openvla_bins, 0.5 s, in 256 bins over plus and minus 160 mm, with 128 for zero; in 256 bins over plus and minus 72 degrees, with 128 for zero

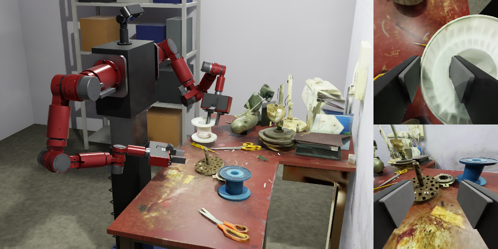R -22 143 1822, 98 14 16, 10 40 -91, 56. L 133 -11 2138, -20 98 -3, -89 -17 42, 37. Camera 860, 0 -94 -34

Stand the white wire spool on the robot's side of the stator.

128 128 128 128 128 128 181 71 151 42 128 128 128 92
